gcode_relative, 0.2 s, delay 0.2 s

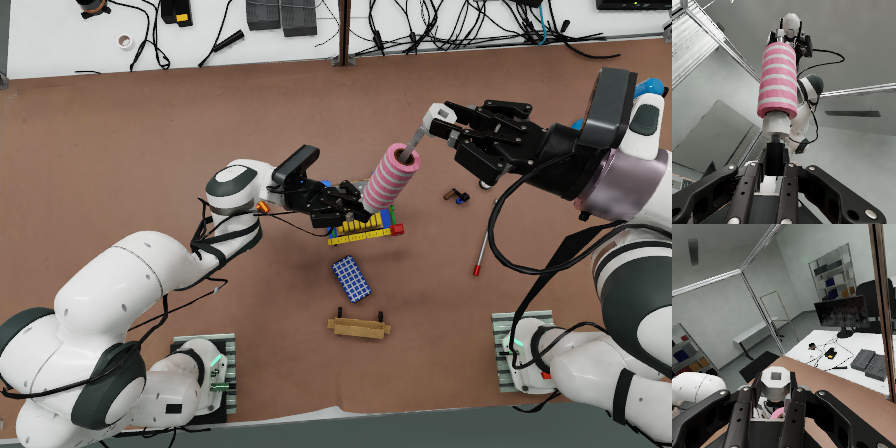R 424 -80 761, 52 82 -24, 71 -57 -40, 37. L 353 8 508, -39 -81 44, -67 58 47, 23. Camera 237 72 1203, 14 -1 -99, -7 -100 0

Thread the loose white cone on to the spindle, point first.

T1 G91 G1 X-0.4 Y-0.4 Z0.8 A-0.1 B0.3 C0.1 S0.0
T2 G91 G1 X0.0 Y0.0 Z0.0 A0.0 B0.0 C0.0 S0.0
